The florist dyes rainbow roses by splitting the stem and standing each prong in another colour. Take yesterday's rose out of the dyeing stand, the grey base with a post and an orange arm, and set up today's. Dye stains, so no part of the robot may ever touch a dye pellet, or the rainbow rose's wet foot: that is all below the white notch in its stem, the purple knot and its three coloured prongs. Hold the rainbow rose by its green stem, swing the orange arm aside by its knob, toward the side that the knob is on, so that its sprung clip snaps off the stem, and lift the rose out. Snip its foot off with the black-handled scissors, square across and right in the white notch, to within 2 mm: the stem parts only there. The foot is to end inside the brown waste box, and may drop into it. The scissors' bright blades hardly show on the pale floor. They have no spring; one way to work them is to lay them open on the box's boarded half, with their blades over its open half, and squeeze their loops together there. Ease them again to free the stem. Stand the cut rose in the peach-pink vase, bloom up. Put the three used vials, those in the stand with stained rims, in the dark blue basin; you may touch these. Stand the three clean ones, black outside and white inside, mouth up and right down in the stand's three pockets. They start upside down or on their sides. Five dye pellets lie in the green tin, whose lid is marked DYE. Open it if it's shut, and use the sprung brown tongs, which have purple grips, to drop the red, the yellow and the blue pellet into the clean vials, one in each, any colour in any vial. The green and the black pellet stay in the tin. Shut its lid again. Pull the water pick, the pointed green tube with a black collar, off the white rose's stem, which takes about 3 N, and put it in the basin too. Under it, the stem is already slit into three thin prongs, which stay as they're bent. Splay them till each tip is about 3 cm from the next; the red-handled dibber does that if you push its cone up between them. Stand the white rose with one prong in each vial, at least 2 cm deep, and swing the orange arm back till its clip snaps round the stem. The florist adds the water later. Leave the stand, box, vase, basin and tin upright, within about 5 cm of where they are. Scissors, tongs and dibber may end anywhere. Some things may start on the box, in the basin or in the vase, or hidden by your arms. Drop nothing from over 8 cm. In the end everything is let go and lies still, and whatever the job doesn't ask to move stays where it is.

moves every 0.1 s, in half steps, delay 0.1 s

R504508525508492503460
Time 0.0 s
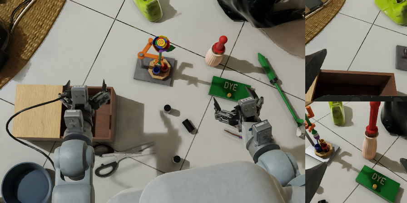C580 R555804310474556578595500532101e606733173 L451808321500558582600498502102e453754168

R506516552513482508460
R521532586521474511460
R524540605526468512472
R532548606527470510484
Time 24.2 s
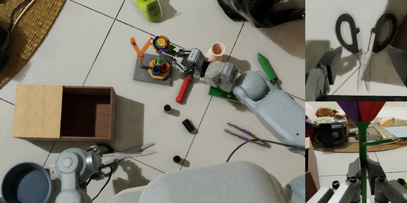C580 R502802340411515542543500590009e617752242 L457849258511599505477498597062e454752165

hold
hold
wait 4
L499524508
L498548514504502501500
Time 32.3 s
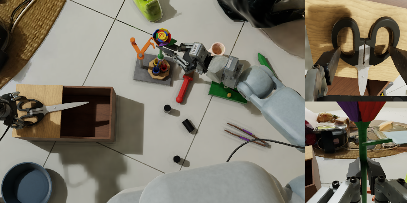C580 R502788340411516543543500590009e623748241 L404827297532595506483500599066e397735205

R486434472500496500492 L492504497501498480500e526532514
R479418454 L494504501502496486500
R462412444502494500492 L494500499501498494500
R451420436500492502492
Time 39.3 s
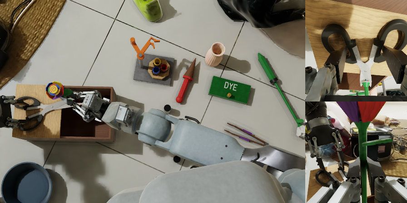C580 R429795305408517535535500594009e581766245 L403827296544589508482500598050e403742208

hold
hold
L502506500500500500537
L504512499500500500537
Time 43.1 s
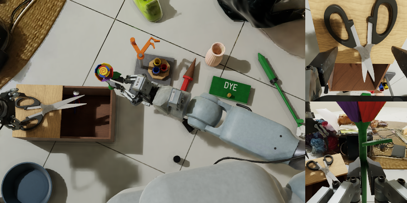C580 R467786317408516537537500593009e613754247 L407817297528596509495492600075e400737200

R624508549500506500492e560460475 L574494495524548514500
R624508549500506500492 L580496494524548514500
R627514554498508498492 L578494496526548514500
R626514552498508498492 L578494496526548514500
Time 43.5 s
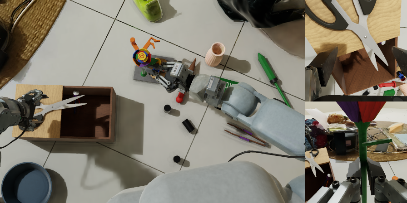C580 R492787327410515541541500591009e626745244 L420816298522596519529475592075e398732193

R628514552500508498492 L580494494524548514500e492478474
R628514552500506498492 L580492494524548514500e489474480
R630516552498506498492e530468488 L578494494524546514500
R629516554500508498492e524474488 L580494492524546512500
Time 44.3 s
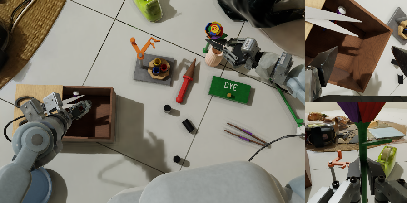C580 R540790346413516547548500588009e639731242 L448813299522588542584462538075e395724186

R557506527500504498492 L561496495519534509500
R528504514e497506493 L545496497513524506500e485484516
R513502506e495508491 L529498496508516503500e483482520
L516498498504508501500
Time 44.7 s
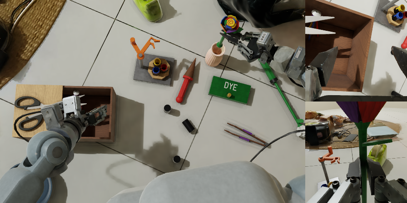C580 R549791350414516549550500587009e639730243 L458813298525585547593465514075e392721189

R502504498 L508498499
L504498501
hold
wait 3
R500522500 L522512515506510503460
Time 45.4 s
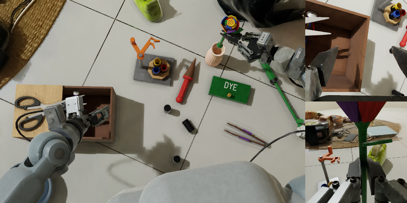C580 R549791350414516549550500587009e638732242 L460812298526584547593465512075e392722191

R500544500 L540524530511520508460
R498554500 L563542548517530509472
R502552502 L575554562521538511491e529566565
R504550503 L583564567520540513500e530564581
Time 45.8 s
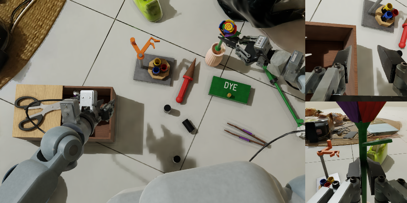C580 R549799350414516549550500587009e635736243 L470818306530580551595470491036e396731196

R504552503e464538499 L584566572524542516500
R502560502e458544500 L588568572524544514500
R505564505 L586570570522544514500
R507568505 L571564565520538515500
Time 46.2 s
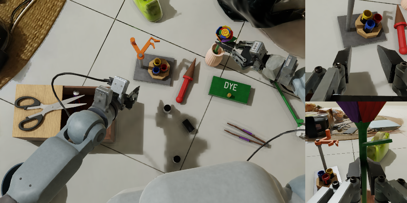C580 R548811350414516549549500587009e627744244 L489830320539574555589485456036e404743212

R505568505 L562558558518534513500
R503558505 L544544543513524510500
R505548505e456530509 L526534530509516507500
R505526505e472520500 L512516514504508503500
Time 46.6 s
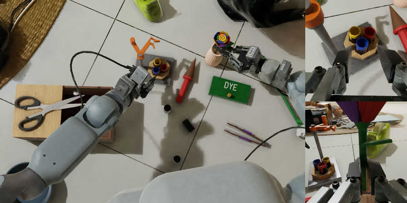C580 R548824349414517548549500587009e619750248 L502840332546570555577499436036e412749227

R507506507 L500508502
R505496505
R502496502
R502496502
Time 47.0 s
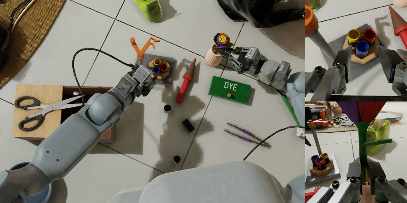C580 R549825350414517549550500587009e616752248 L503840332546570554576499435036e413749229

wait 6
R500498502500502500532 L505520505
R500500502500502500532 L509540509
R498502498500500500525 L512546512
R499504496500500500508 L508544511
R501504496 L508536513
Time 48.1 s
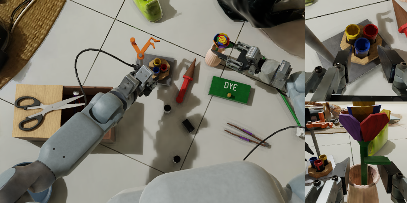C580 R549824351415516550551499586039e616752248 L504847334547570554576499435036e417752231

R501506496e487512490 L508532511
R523500483e498506475 L507518509
R549494471 L504506503
R565490457494506497500
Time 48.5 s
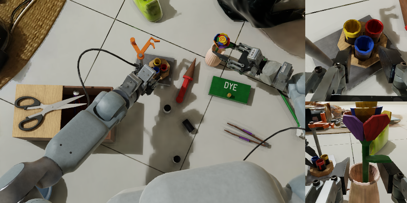C580 R554824348415516550550500586039e618751242 L505853335546571554576499436036e420753233

R564484449492512497500
R541480444489524494500e547466388
R520480446485534494500e538462372
R496472445483540495500
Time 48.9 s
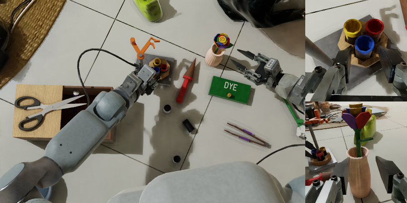C580 R565822341424523561563503578039e626746228 L505853335546571554576499436036e421753233

R492472448481546491500
R482484445479546491500
R480494444479546493500
R484518449481548493500
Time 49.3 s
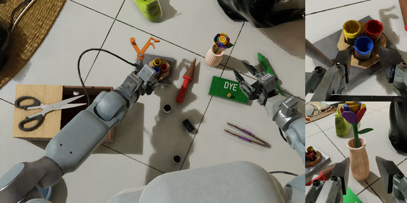C580 R566820332452539579586507550039e627739205 L506853335546570554576499435036e421753233

R487534450481548493500
R488560448477550494500
R489574450477550492500
R489572456481542493500
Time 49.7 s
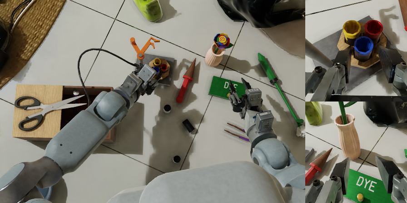C580 R566830323486553583599505513039e613743191 L506853336546570554576499435036e421753233

R491566464483536493500
R496552473487528494500
R493536481492518497500
R498520490496508499500e502508514
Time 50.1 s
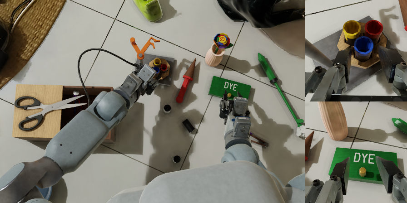C580 R565842316509562578599501487039e597750188 L506853336546570554576499435036e421753233

R499510496e518502515
hold
R496502497
R496502497
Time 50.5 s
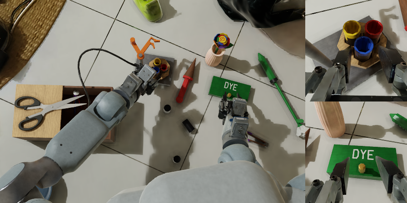C580 R565843316510563577599501487039e597751189 L506853336546570554576499435036e421753233

R496504497
R498502498
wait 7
R500524502 L500500500500500502464
R499544506 L500500500500500502464
R499550506 L500500500500500500476
R501546506e512516538 L500500498500500500477
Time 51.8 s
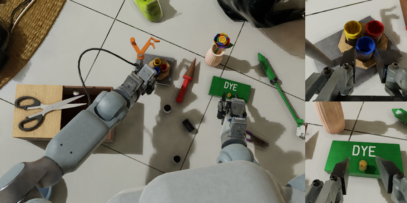C580 R565848317510563577599501487039e597753191 L506852336546571554576500436024e421753233

R501528504e518508529 L500500498500500500477
R502510502
L500476498
L500450498
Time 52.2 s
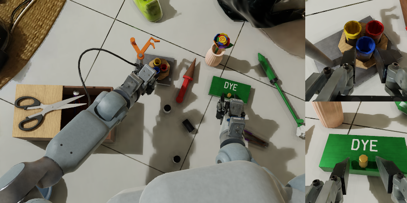C580 R565852317510563577599501487039e598754195 L505852336545571554576500436024e420753233

L500432498
Re518500515 L496428497
Re524500518 L474428482500496498490
L456430467500492498490
